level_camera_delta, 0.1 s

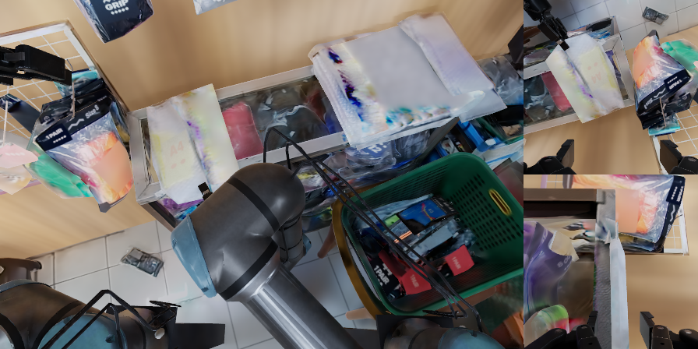R -183 773 321, -50 0 86, 0 -100 0, 48. L -348 350 334, 4 88 48, -100 2 6, 88. Camera 776, -4 90 43, 100 4 0

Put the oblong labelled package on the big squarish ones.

R497498507500500500459
